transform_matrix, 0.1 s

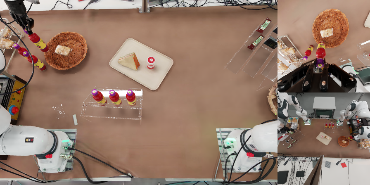R 576 126 286, -30 15 -94, -44 -90 0, 29. Camera -34 -499 1008, 33 3 -94, 0 -100 -3
matrix: 0.843 -0.443 -0.305 0.576 -0.418 -0.897 0.146 0.126 -0.338 0.004 -0.941 0.286; gripper: 0.029

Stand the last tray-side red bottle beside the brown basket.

matrix: 0.829 -0.466 -0.308 0.592 -0.437 -0.885 0.163 0.158 -0.348 -0.001 -0.937 0.292; gripper: 0.000
